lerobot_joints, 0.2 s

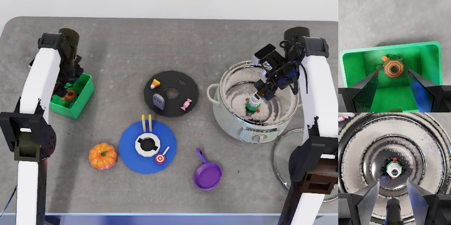R joints -4 117 117 -76 -11 -42, 444 -309 160, 20 15 -97, 61 -79 0, 44. L joints -5 146 145 -82 -12 -68, 512 300 67, 10 21 -97, 90 -43 0, 47. Camera -39 -15 904, 48 -2 -88, -1 -100 1
{"right_j1.pos": -4.5, "right_j2.pos": 117.4, "right_j3.pos": 117.4, "right_j4.pos": -76.1, "right_j5.pos": -11.0, "right_j6.pos": -41.7, "right_grip.pos": 50, "left_j1.pos": -4.9, "left_j2.pos": 145.7, "left_j3.pos": 144.6, "left_j4.pos": -81.9, "left_j5.pos": -12.3, "left_j6.pos": -68.0, "left_grip.pos": 53}

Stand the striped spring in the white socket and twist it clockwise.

{"right_j1.pos": -4.5, "right_j2.pos": 117.5, "right_j3.pos": 117.7, "right_j4.pos": -75.9, "right_j5.pos": -11.5, "right_j6.pos": -41.9, "right_grip.pos": 50, "left_j1.pos": -5.1, "left_j2.pos": 143.9, "left_j3.pos": 143.2, "left_j4.pos": -81.3, "left_j5.pos": -12.4, "left_j6.pos": -68.2, "left_grip.pos": 53}
